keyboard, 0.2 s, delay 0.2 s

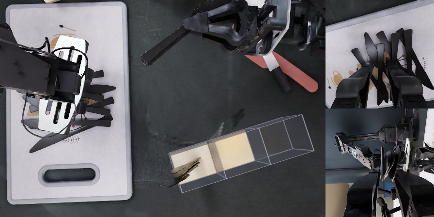R 48 488 146, -99 0 13, 0 100 -1, 14. L -129 683 77, 1 100 0, -20 0 -98, 20. Camera 709, 2 100 7, 100 -2 0

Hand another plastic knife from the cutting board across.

R> x14 L> x18
